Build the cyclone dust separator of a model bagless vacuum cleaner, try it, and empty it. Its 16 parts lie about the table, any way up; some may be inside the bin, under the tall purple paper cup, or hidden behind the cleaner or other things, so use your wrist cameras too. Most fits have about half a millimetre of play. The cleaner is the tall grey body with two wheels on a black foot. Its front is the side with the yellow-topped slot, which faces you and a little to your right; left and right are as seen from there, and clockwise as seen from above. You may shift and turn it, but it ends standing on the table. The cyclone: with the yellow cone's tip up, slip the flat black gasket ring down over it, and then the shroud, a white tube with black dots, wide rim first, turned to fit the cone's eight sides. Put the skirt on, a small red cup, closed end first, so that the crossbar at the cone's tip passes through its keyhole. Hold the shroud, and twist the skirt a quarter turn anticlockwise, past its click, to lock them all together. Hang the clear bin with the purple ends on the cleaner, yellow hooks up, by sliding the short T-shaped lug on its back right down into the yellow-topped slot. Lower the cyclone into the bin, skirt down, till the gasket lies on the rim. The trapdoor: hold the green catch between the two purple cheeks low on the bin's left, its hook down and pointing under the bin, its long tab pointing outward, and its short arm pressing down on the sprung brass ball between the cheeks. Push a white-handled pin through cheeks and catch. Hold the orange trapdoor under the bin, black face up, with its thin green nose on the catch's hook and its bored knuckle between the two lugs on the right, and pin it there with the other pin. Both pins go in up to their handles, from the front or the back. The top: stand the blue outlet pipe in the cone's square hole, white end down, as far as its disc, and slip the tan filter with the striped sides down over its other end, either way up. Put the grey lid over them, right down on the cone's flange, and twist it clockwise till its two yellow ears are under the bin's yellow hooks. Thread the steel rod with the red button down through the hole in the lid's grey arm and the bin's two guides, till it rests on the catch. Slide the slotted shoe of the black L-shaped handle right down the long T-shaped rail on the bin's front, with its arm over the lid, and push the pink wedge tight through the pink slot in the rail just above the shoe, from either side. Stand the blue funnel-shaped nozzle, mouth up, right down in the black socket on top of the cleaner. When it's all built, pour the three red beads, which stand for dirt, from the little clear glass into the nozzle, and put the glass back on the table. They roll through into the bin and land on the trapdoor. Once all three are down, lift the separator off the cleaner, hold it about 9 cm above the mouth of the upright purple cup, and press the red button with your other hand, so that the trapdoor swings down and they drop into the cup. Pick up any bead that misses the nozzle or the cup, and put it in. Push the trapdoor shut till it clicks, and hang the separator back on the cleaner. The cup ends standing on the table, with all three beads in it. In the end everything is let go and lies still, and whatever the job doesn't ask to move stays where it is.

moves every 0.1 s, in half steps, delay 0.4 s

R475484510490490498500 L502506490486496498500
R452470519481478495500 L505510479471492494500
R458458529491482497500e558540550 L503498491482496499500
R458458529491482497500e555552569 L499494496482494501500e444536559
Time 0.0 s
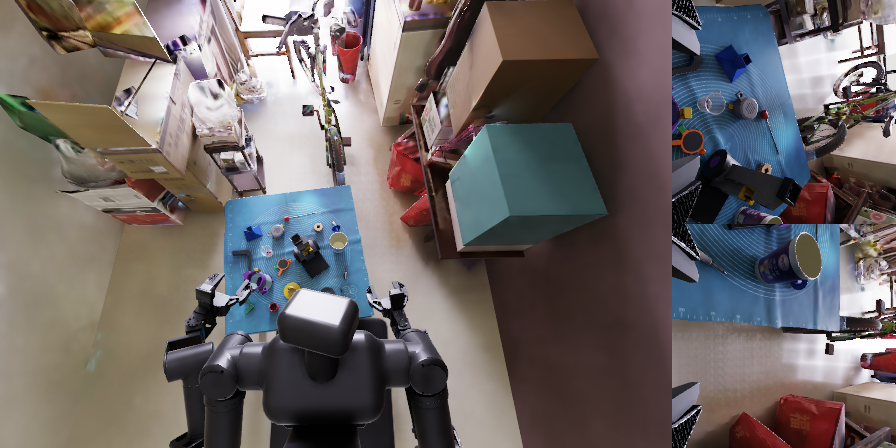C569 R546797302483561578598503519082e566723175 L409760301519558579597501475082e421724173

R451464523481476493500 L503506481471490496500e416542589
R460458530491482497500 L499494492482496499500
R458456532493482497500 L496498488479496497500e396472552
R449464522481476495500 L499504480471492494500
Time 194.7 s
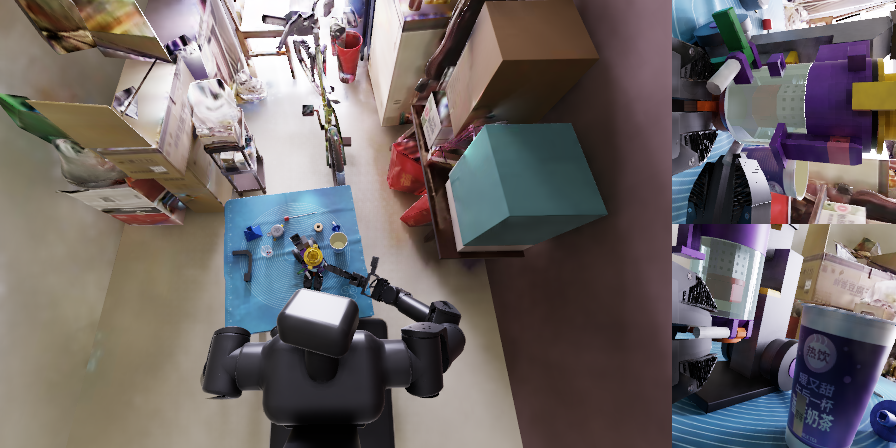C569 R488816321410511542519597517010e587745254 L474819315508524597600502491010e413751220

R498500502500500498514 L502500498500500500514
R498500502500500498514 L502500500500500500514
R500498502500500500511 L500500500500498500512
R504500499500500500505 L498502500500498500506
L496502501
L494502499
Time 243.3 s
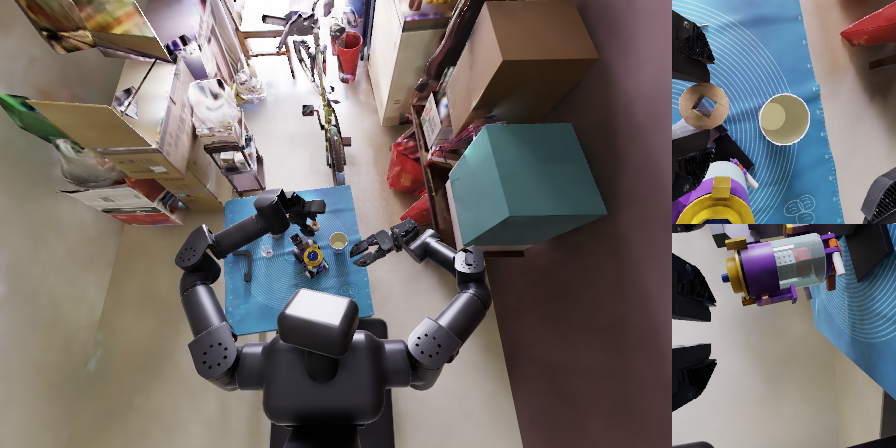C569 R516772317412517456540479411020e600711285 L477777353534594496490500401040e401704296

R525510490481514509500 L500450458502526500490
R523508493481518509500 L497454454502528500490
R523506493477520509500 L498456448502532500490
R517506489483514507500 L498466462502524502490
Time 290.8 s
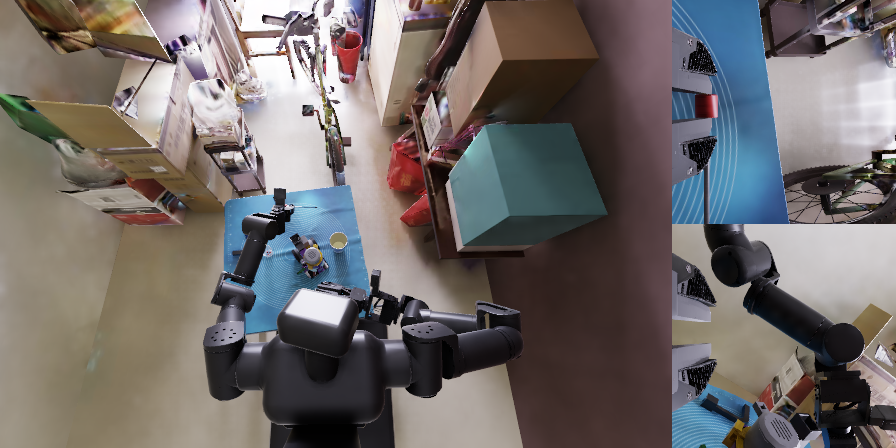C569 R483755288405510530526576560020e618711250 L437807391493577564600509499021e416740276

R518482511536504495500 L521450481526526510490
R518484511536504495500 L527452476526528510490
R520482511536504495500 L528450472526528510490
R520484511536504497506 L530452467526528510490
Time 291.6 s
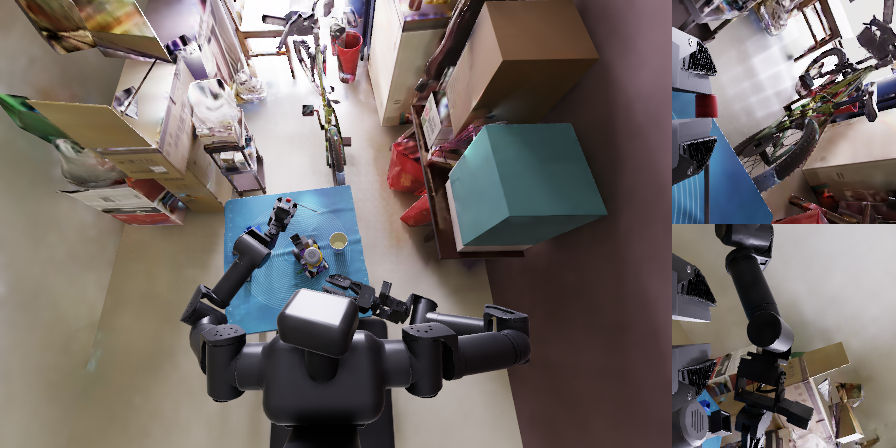C569 R490745291407499537534531589020e620707247 L446784387515546587590530469021e396738259

R514482514536502501500 L532454457526528510490
R515480516536502501500 L530452457526526510490
R515482516538504500500 L534454455524526511490
R508490513522502501500 L522476470513516506490
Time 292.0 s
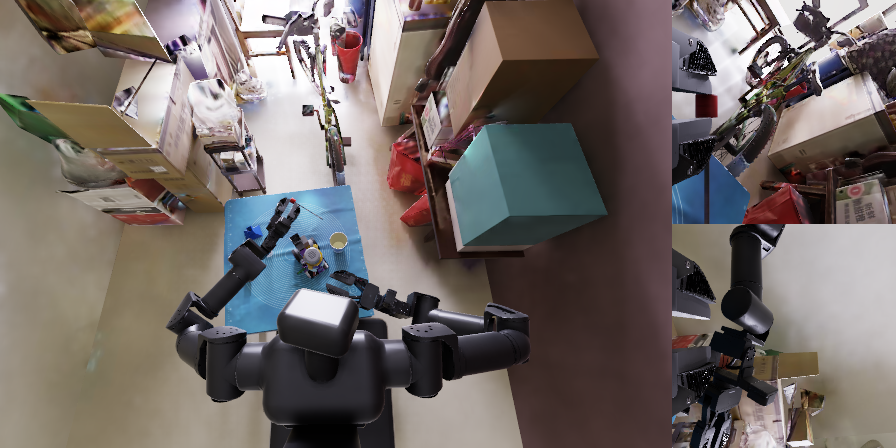C569 R494741293408490537537504593025e620708248 L453773380530530591580544460021e388735252

R508490513522500501500 L522474470515516506490
R510482511533500501500 L531460461522524509490
R508488513522502501500 L520476473513516506490
R508488513522502501507 L518474471515516506490
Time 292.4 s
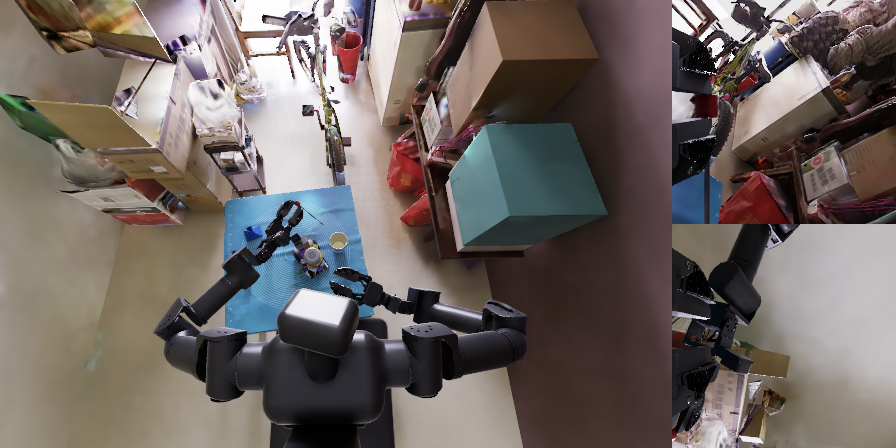C569 R496737295408480535538481591025e619709249 L459763373544516588569556455021e382730248

R510482511533500503507 L530460459524524509490
R513480518537500505506 L532458455526526510490e491490491
R513480520539500502500 L532460455526526510490e493492493
R511480519539500502505 L530460455526526508490
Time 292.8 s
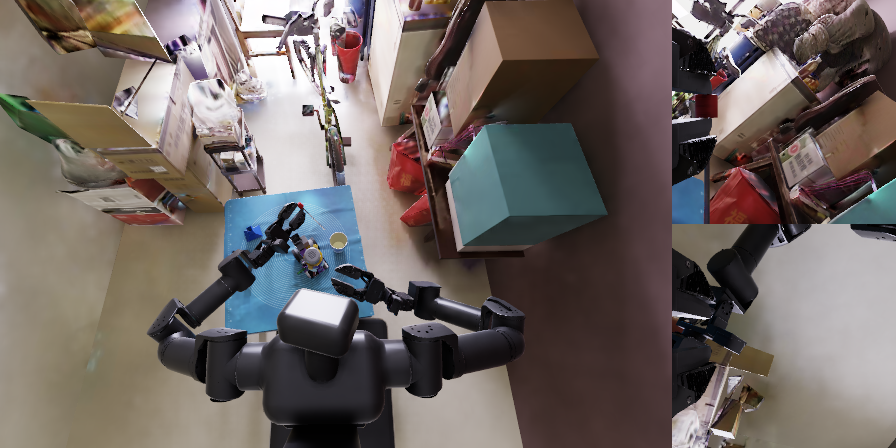C569 R498735296408474531538466586026e618711251 L463756367554508584561565454021e379727247

R511480519537498505500 L528462455526526510490
R506488513523500503500 L515476476515514506490
R506490515520500501500 L513482478513512506490
R505488509525498502500 L518480471517516506490
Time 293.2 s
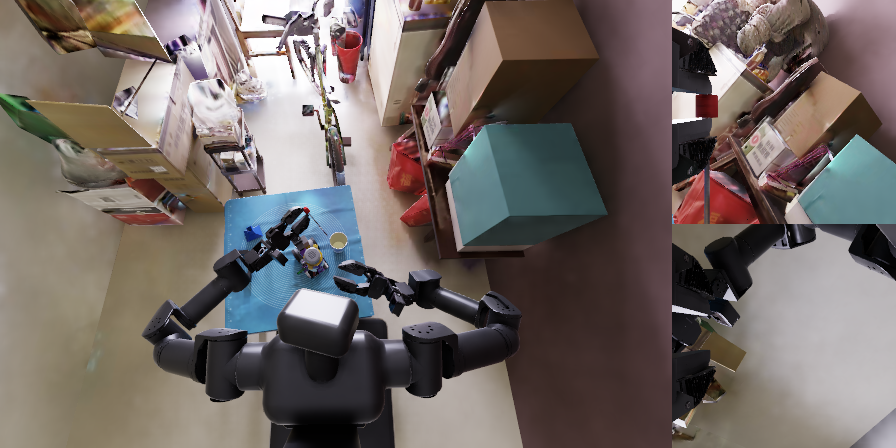C569 R500731298409465521538445574032e617713254 L471747357569497572548577457021e377725246

R506486513523500503500 L518478473515516506490
R503492510512500502500 L510488484509510503490
R503492508510498502500 L508490485509508503490
R503492506512498500500 L508492485509508505490
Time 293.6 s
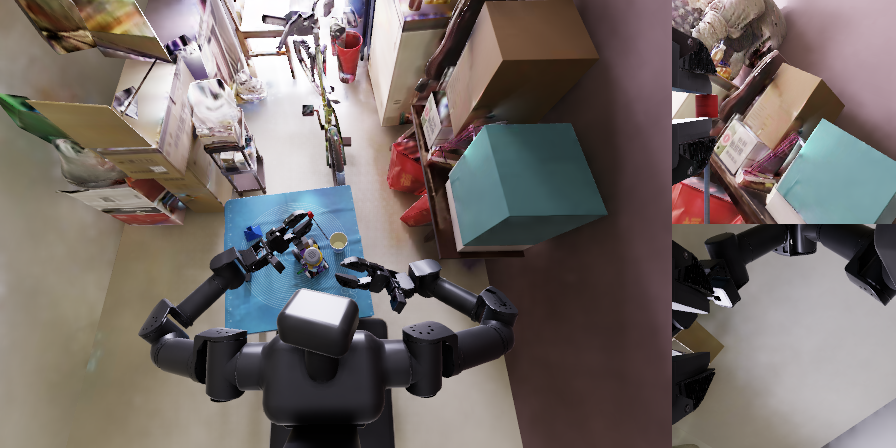C569 R501728300409460513538433563035e615715257 L475742351578492562538584462021e376723247

R503492508512500500500 L508490487509508503490
R503494506510500502500 L506492489507506503490
R503494506509500503500 L507494491504506501490
R503494506508500501500 L506492489506506501490
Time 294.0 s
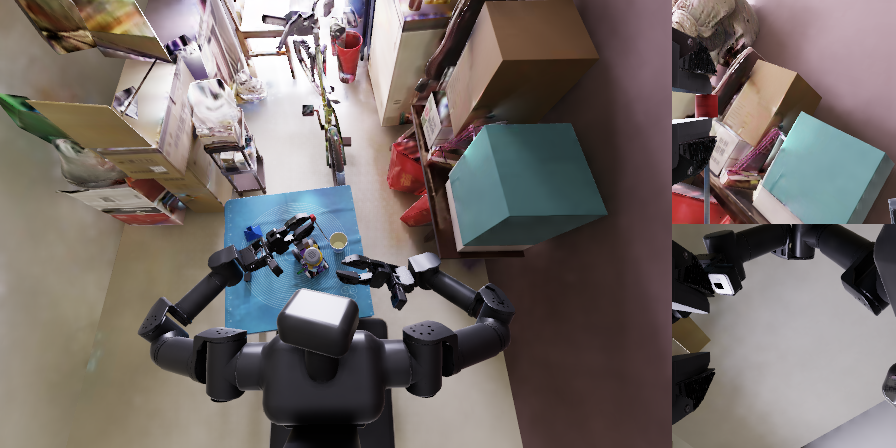C569 R502727301410458507539427556035e613716259 L477739347583490555533588466021e376723248

R503494506508500501500 L505496491506504501490
R501494504506498501500 L505494491504504501490
R501496504506498501500 L505494493504504501490
L503496495
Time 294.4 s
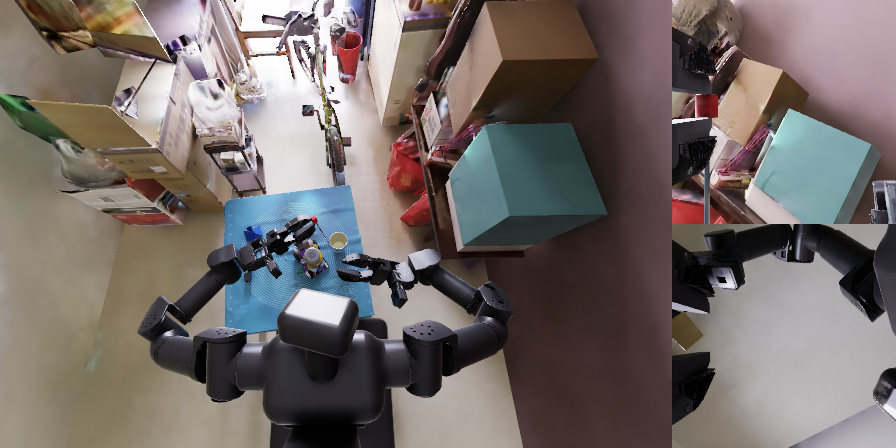C569 R503726302410457504539423551035e613717260 L479737345586489550530590469021e376722249

R501498504
hold
hold
hold
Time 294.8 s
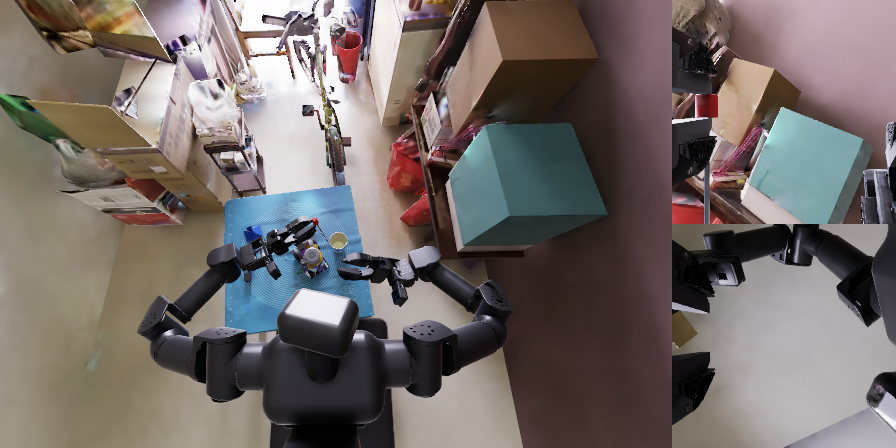C569 R503725302410457501539421548035e612717261 L479737343587488547528592471021e376722249

R503492504516498502500 L511490478511512504490
R507486509533496501500 L522482458521524507490
R509478519537496503507 L524480456527526508490
R509478519537494505507 L522484458528526510490
R508480515537492505506 L520488457526526510490
R509480517537494503500 L518490457527526508490
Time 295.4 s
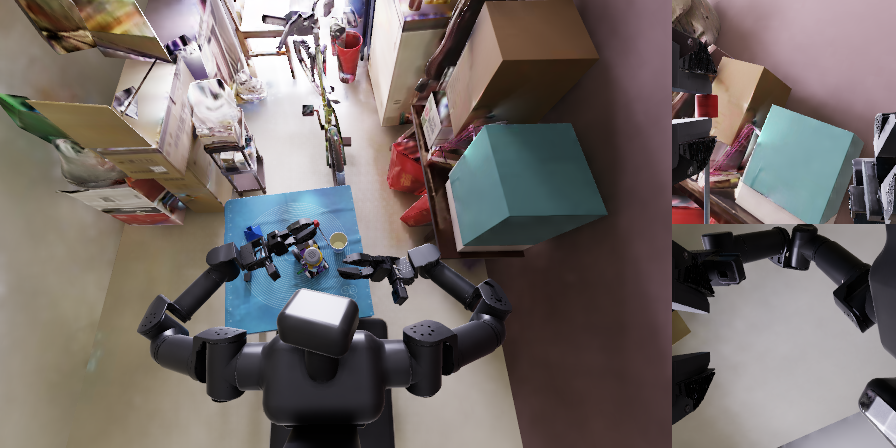C569 R503724302410456496538418542035e611718262 L481735339590488541524594474021e376722250

R509480517537494503500 L516498457527526508490
R508480515537492503500 L514502459526524510490
R506480513538492500500 L512506460528524510490
R504482514538490500500 L510508460527526508490e522512527
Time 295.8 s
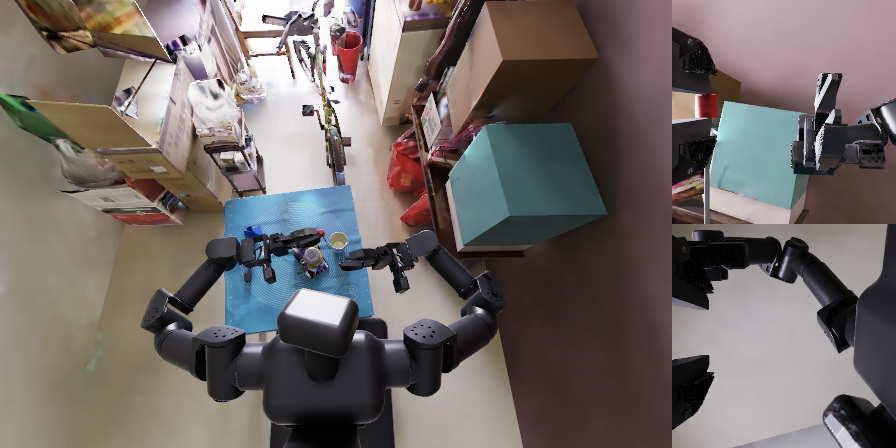C569 R505721304412458480538410520041e607719269 L486733329597488520514598490021e378722255

R504482512536490501500e491470538 L505504481515516506490e516510516
R502482512536490501500e495466533 L502496502
R503488510538488496500 L499498504
R501486508538488496500
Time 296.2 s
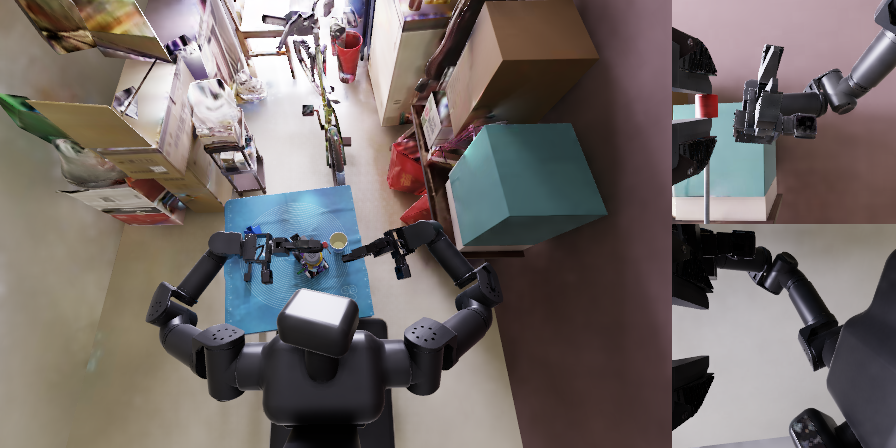C569 R507719307414465463538408498042e604717275 L489734319600494499507600507021e380723260

R499486508536490499500
R499488508536488499500
R499492506536488497500
R499492506538488494500
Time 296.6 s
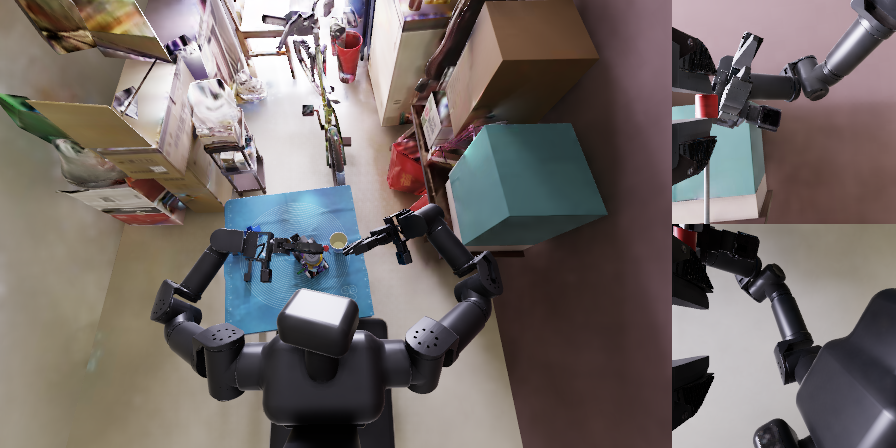C569 R508716309417478449538411476042e602712282 L489735318600495494505599511021e382724262

R497494507538488494500e499454520
R495492507536488495500e501450520
R499498506535490491500
R497500507537490490500
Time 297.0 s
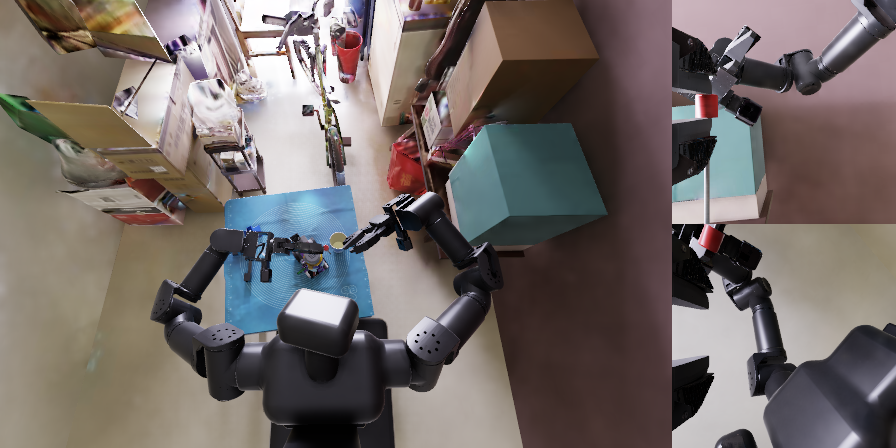C569 R508715311421496439538419456042e601706286 L489734318600495494505599511021e382724262

R495500507537490490500
R493500505535488491500
R492500503535488491500e503450510
R490500503537490490500e505446505
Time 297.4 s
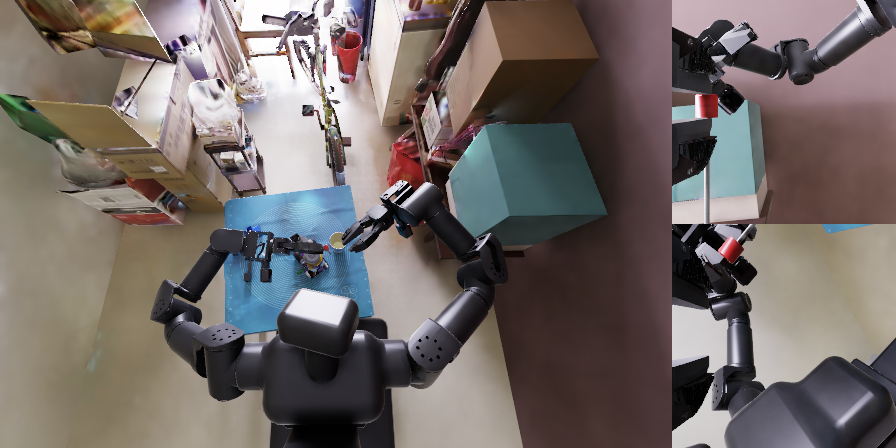C569 R508715313426517435538431439042e600698290 L489734318600495494505599511021e382724262

R493506507537492488500
R491510505537492488500
R488510504536494486500
R486508502536492486500e502454502
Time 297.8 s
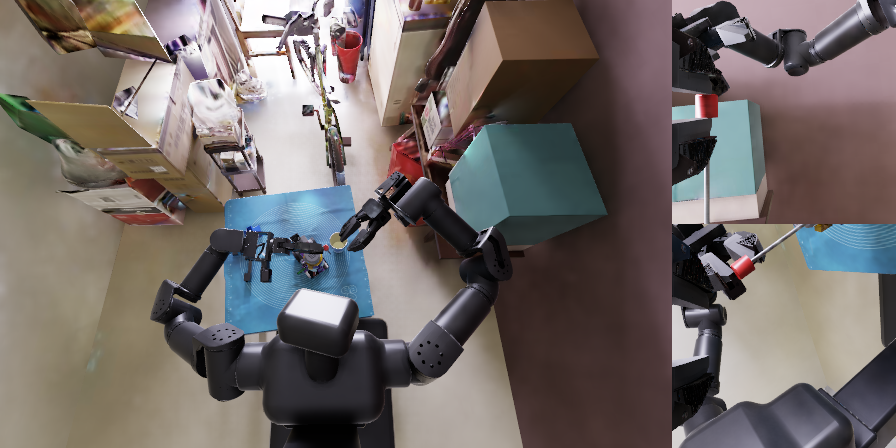C569 R506715315433539437539446425042e600691292 L489734318600495494505599511021e382724262

R484512502534494487500e502452500
R486516504534496487500
R486518502536496486500
R484516500536496486500
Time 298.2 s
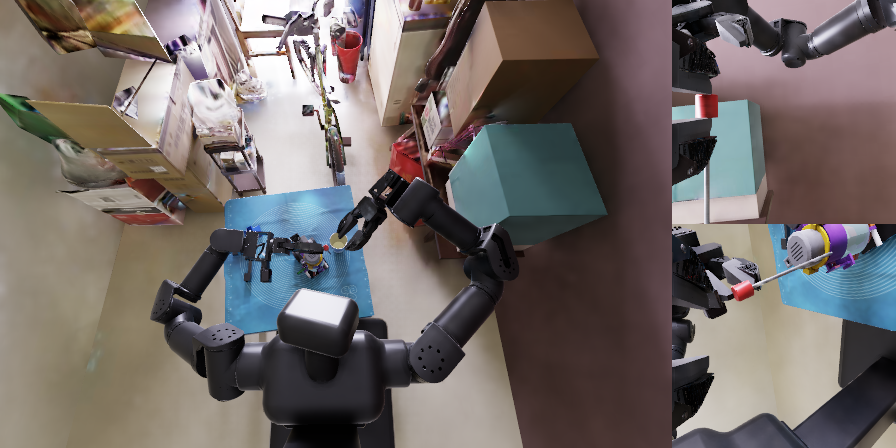C569 R504717317440560448538464415042e600685293 L489734318600495494505599511021e382724262

R482516499532496487500
R482516499527498488500
R483516496521498491500e491476505
R491510495511498494500e496482501
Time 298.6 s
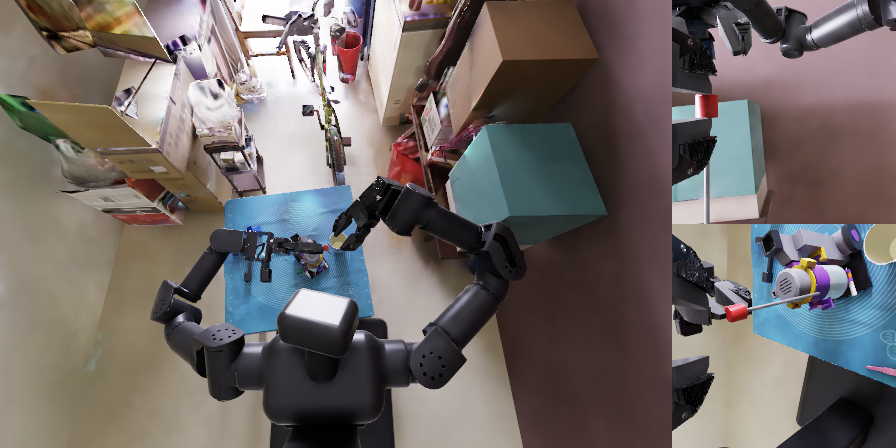C569 R501720319447577465537484409042e600677293 L489734318600495494505599511021e382724262

R495508497509498495500
R492510501512500496500
R491510497512500496500
R493508497512500496500
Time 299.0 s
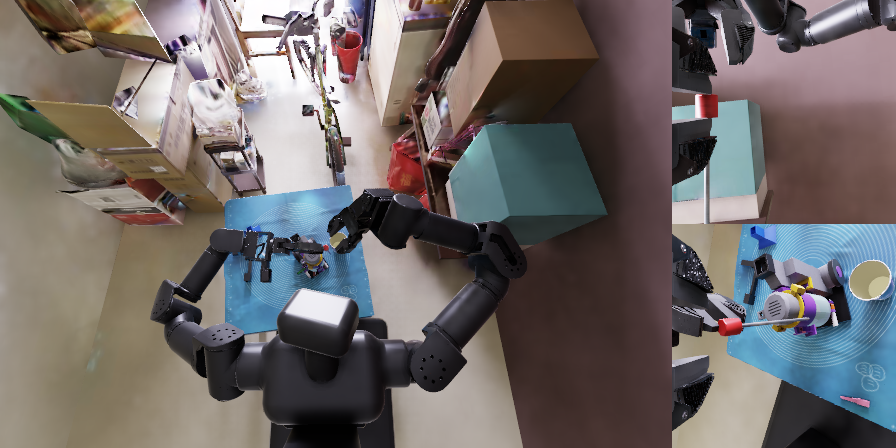C569 R498723319453586479537498407042e598674294 L489734318600495494505599511021e382724262

R492506499512498496500
R492506499511498494500
R494506499508500497500
R497504496
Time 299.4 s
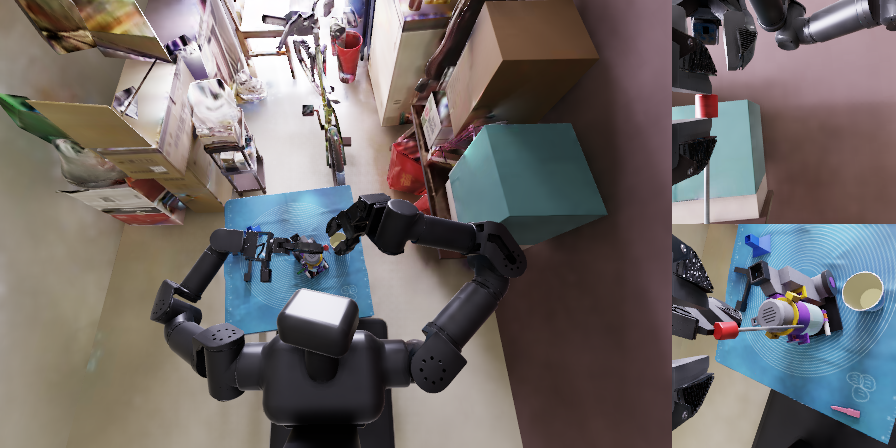C569 R496725320456589486537504407042e597672295 L489734318600495494505599511021e382724262

hold
hold
hold
hold
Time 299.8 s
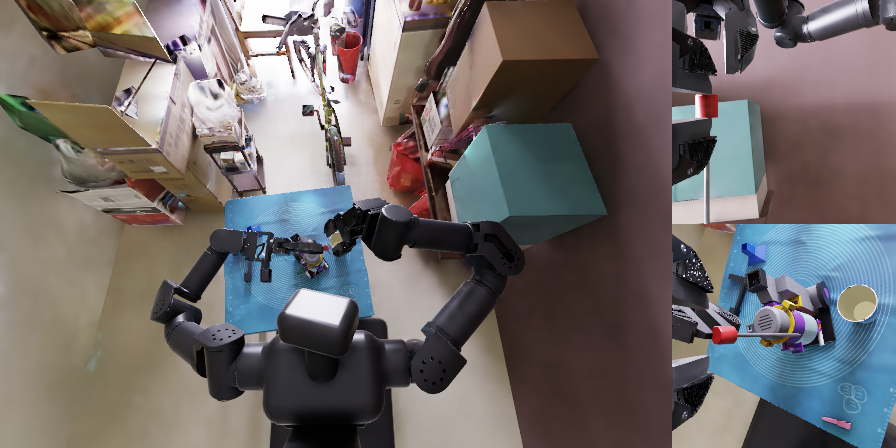C569 R495725320458590492538509408042e595671296 L489734318600495494505599511021e382724262

R495518497
R489530496
R493524493
R493522495498500498500
R491522497
R491524497
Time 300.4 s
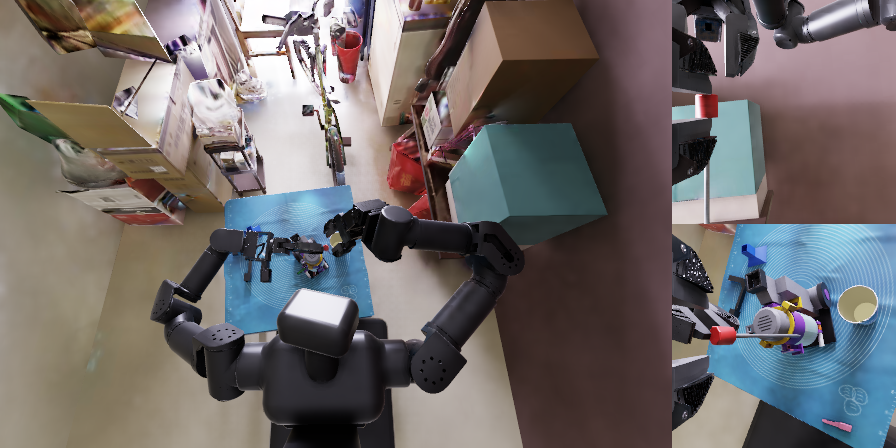C569 R494727320458590492537509408042e595672296 L489734318600495494505599511021e382724262

R496516499
R496514499
R494514499
R493514497
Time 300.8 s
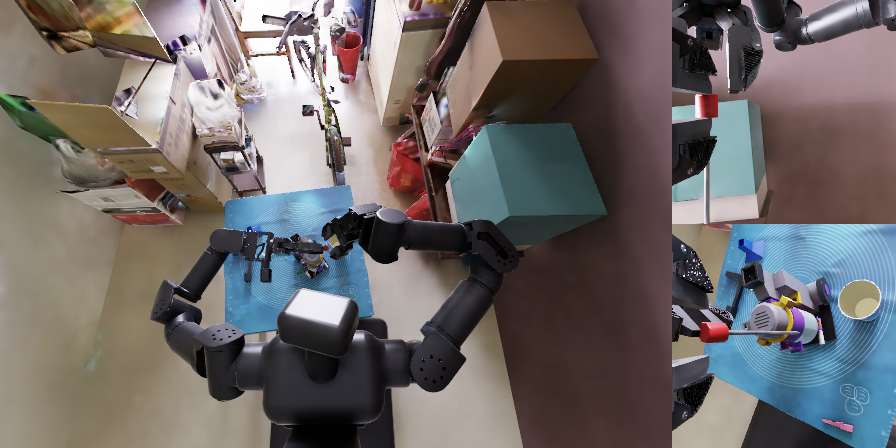C569 R493732319458590491537508408042e594674297 L489734318600495494505599511021e382724262

R493512497
R493514497
R496512499
R500506498
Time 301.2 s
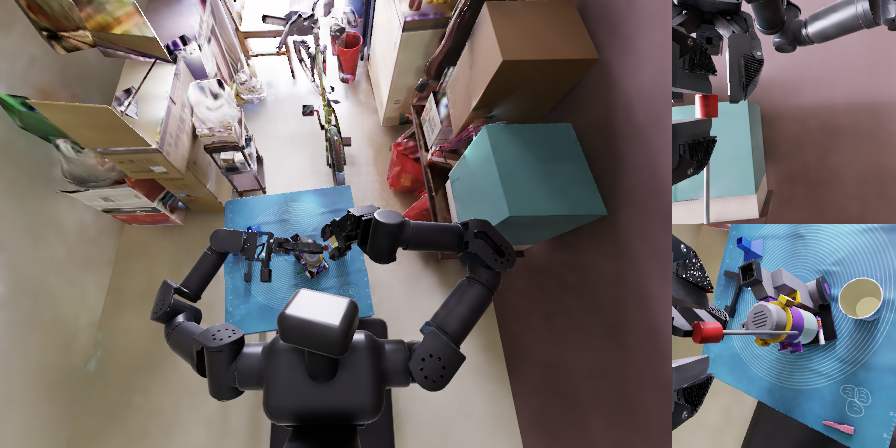C569 R492734319458590491537508407042e593675298 L489734318600495494505599511021e382724262

hold
R500502500500502500460
R500502500500502500460
R498500498500500500466
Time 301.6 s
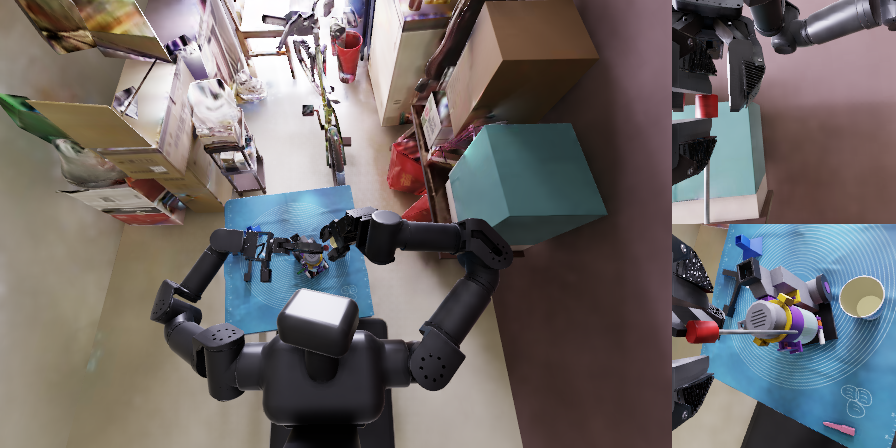C569 R491736318458591491537508407042e592676299 L489734318600495494505599511021e382724262

R498500498500500500481
R498500498500500500481
R498500498500498500481
hold
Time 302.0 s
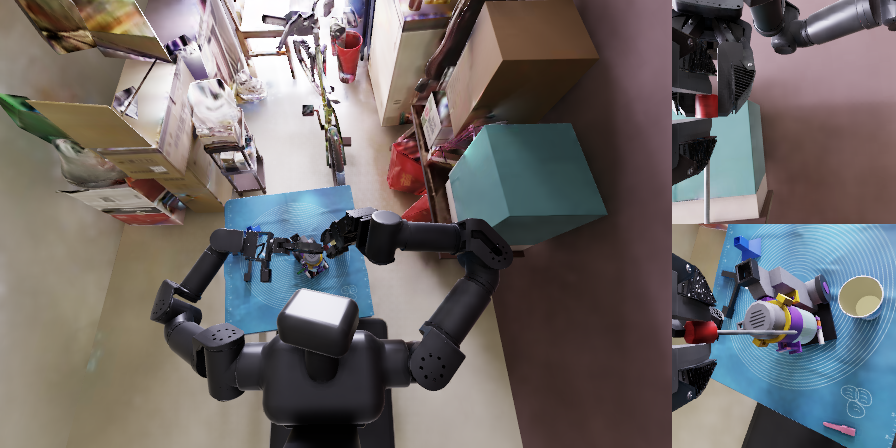C569 R491736318458591492536508407020e592676299 L489734318600495494505599511021e382724262

hold
hold
hold
L500500500500500500524
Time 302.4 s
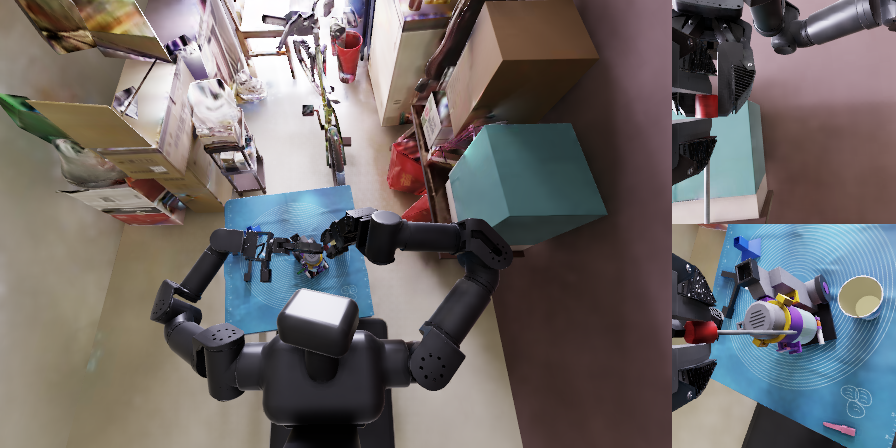C569 R491736319458591492536508407020e592676299 L489734318600495494505599511021e382724262

L502500500500500500524
L502500500500500500521
L500500500500500498510
hold
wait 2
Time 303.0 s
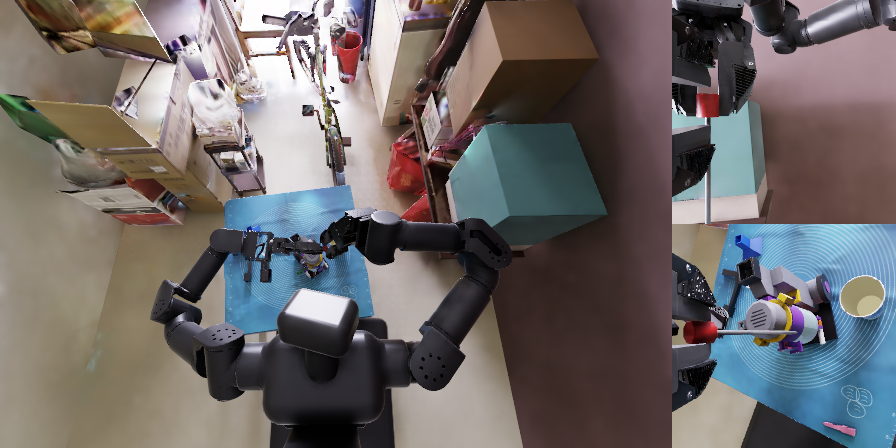C569 R491736318458591491537508407020e592676299 L489735318600495494505599511038e382724262

hold
hold
hold
hold
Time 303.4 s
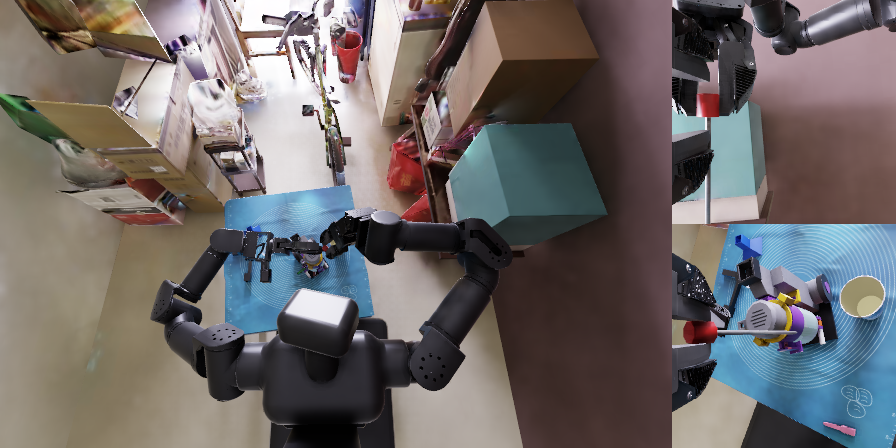C569 R491736318458591491537508407020e592676299 L489735318600495494506599511044e382724262

hold
L486500500
L470502500
L452504505
L444504504
L445506508505488507500
L449508512510478513500
L455510513512474514500
L460512516515472516500
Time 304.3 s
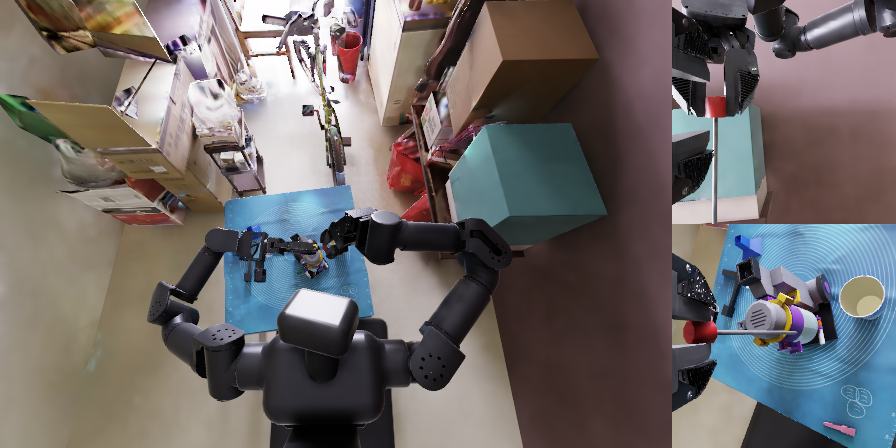C569 R491736318458591491537508407020e592676299 L482735318600494494507599511044e380722260

L462514520515470518500
L465516523515470518500
L468520527513470516500
L470522531513470516500
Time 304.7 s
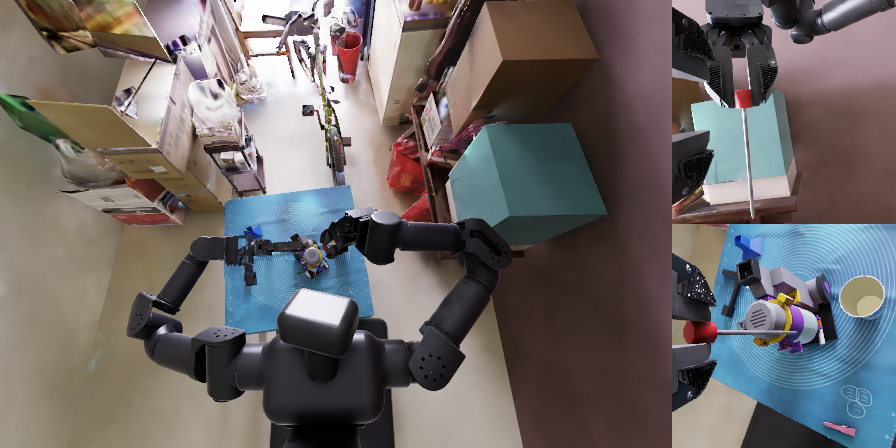C569 R491736318458591491537508407020e592676299 L472736322600502509496598519044e372714251

L470524533513470516500
L472524532513470516500
R481476497498502502490 L476522526510476515500
R463454493496502503490 L481520521510480513500
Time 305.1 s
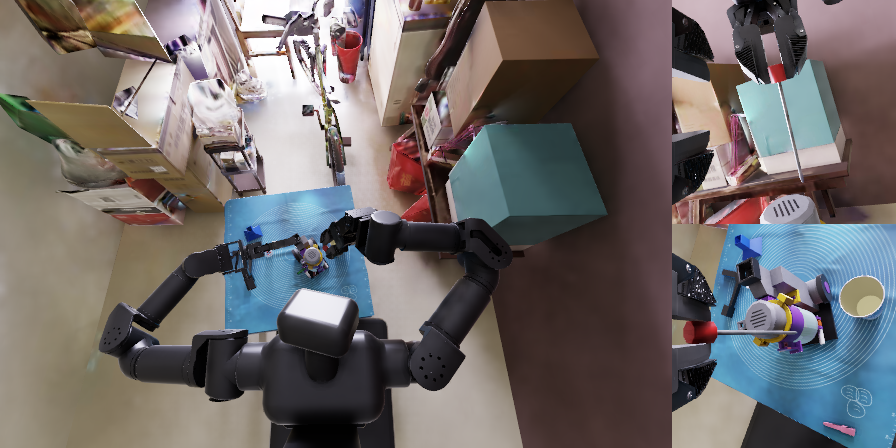C569 R491736318458591491537508407020e592676299 L465739329594511533479594527044e365702242

R451442497499500504490 L481516523510480513500
R445450496497500505490 L483518519508480511500
R439458495497502505490 L479516519508478511500
R441466495497502505490 L480516517508480511500
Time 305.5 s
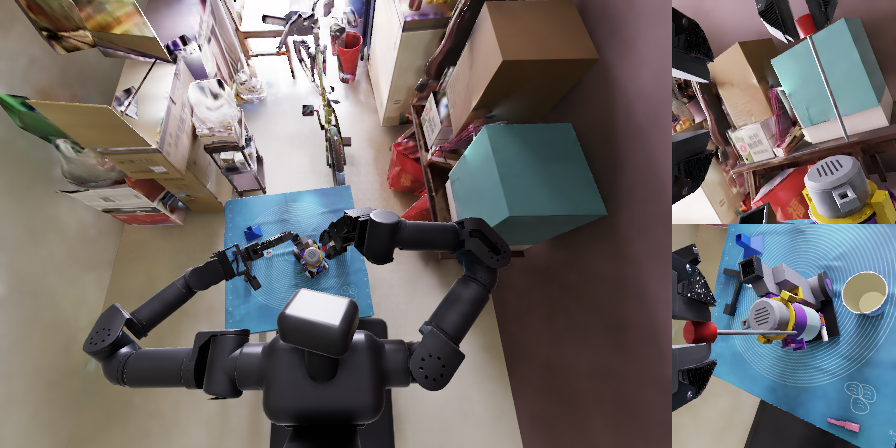C569 R489734317458590490536506407020e590676300 L459742336584516552464588531044e363694239

R443484494497502505490e456486517 L493510507503490506500
R445500494497502505490e460492514
R465504499
R482516499496500503490
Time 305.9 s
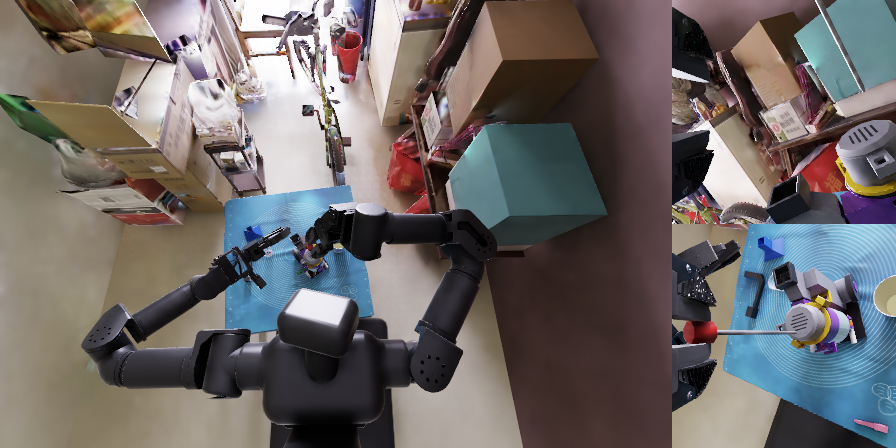C569 R478725315456589488535505407020e580672305 L455745341573519566451582530044e363692238

R484528498
R490522498
R493516497
R496518501
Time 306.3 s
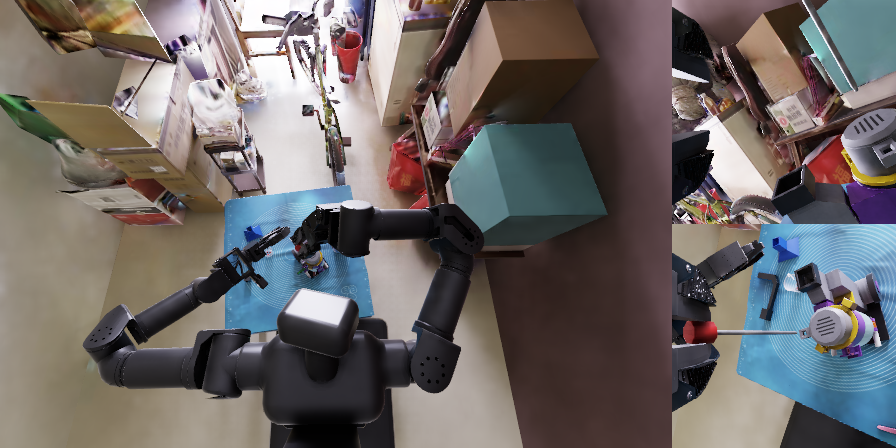C569 R469724315453588487534504406020e573671307 L454746342571519568450581529044e363693238

R496522499498500502490
R495520497
R498516498
R498512498e502498500
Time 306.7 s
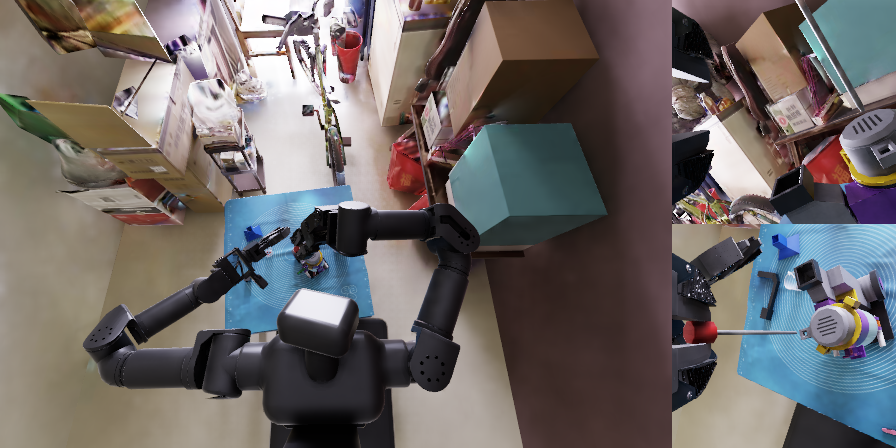C569 R467728315453587486534503406020e572674308 L454746342571520568450581529044e363693238

R498512498e502498500
R498512500
R498510502
R498510500
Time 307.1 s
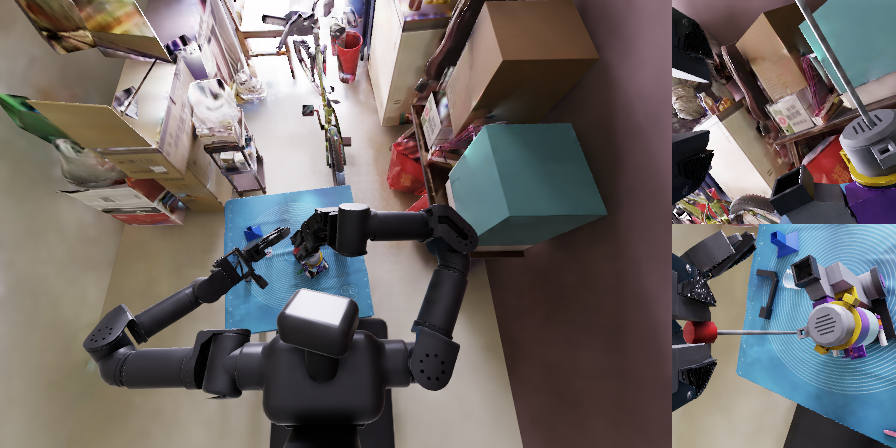C569 R467731314452587485534503406020e573676308 L454746342571520568450581529044e363693238

R498506500
R498504500
hold
hold
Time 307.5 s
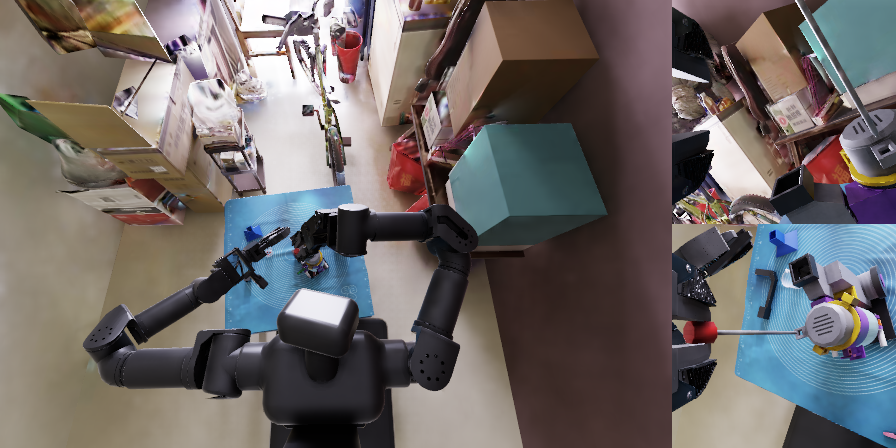C569 R467733314452587485534503406020e573676308 L454746342571520568450581529044e363693238

L511510504491508507500
L522520509480516515500
L523512519481516519500
L524506523483516519500
L526506522480516517500
L526508522480516517500
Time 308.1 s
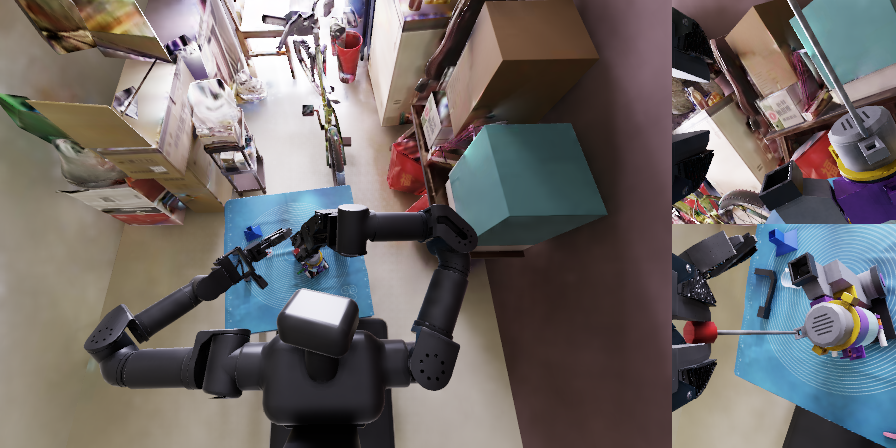C569 R466734314452587485534503406020e573677308 L456749341573527563447581526044e363695239

L528510522480518515500
L527512520478518515500
L525510519480516515500
L521506517486512514500
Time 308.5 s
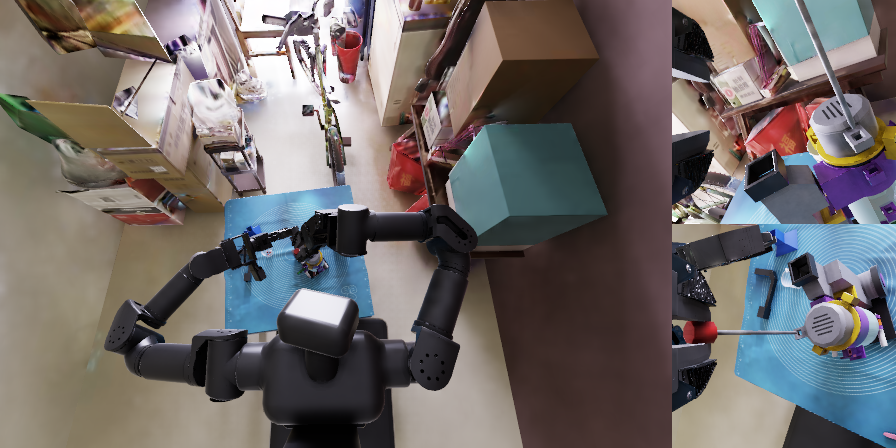C569 R466734314452587485534503406020e573677308 L461754344574547548439577519044e368708246

L516506514488510512500
L509504507493506505500
L507504507494506503500
L507508503493506505500
